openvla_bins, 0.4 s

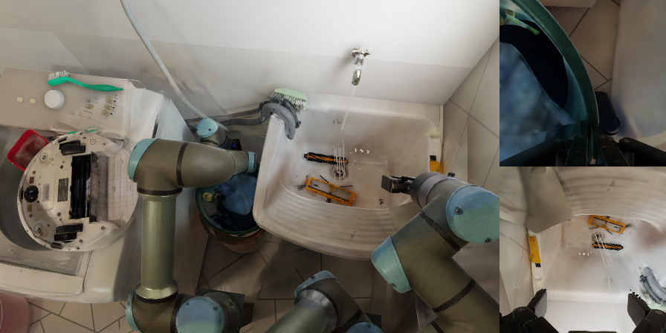R 363 32 786, 15 -12 98, -99 -9 14, 88. L -38 -32 1542, 40 34 85, 16 -94 31, 6. Camera 1929, -11 -36 -93

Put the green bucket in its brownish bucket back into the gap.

128 128 128 128 128 128 255 132 104 137 153 128 118 0
